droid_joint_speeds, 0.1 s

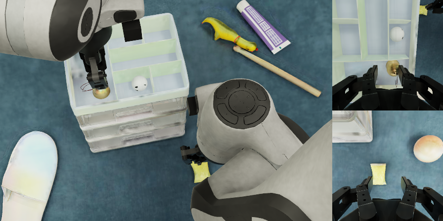R joints 1 -5 26 -166 -10 168 -17, 334 -87 83, 14 -1 -99, 14 -99 3, 53. L joints -5 -11 -11 -139 -3 128 23, 443 119 242, -1 -1 -100, -99 -15 1, 38. Camera 61 18 858, 44 -2 -90, -4 -100 0

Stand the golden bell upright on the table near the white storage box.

[0.20, -0.34, -0.41, 0.07, -0.35, -0.49, 0.15, 0.38, 0.00, -0.01, 0.00, -0.01, 0.00, 0.00, 0.00, 0.55]
